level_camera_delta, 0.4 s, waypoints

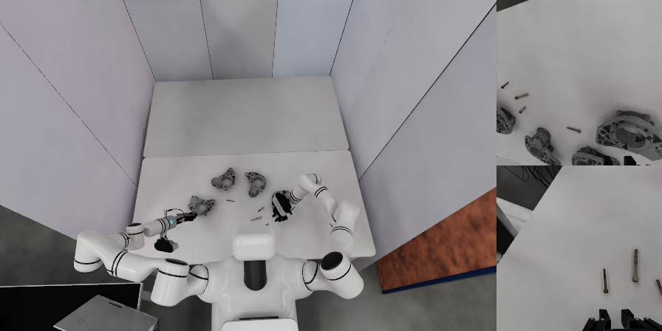R 123 1327 439, -38 91 -18, -44 0 90, 19. L -267 1243 427, 46 74 49, -89 40 23, 19. Camera 1386, -1 88 48, 100 1 0

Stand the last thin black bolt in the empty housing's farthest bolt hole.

R470520487500500500501 L500500500500500500501
